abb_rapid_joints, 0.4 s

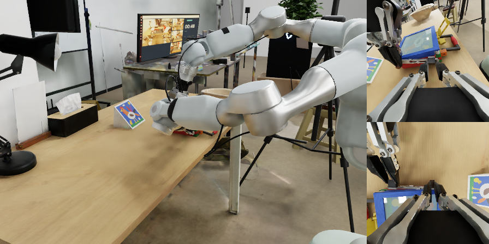R joints 37 82 -90 52 54 -26 -46, 682 41 51, 24 28 -93, 97 0 25, 11. L joints -4 -48 51 -65 -41 -12 55, 592 53 35, 13 -85 -50, -97 0 -24, 17. Camera 121 1120 484, 40 -86 -33, -91 -42 0
T_ROB_R: MoveAbsJ [36.8,82.2,-90.3,52.2,53.7,-26.4,-45.6], vmax, fine, tool0;
T_ROB_R: g_MoveTo 11.1;
T_ROB_L: MoveAbsJ [-4.0,-48.1,50.7,-64.8,-41.4,-11.7,54.7], vmax, fine, tool0;
T_ROB_L: g_MoveTo 17.4;

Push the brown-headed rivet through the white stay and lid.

T_ROB_R: MoveAbsJ [36.9,82.0,-90.4,52.2,53.4,-25.9,-45.8], vmax, fine, tool0;
T_ROB_R: g_MoveTo 24.1;
T_ROB_L: MoveAbsJ [-4.0,-48.2,50.7,-64.9,-41.4,-11.7,54.7], vmax, fine, tool0;
T_ROB_L: g_MoveTo 30.8;
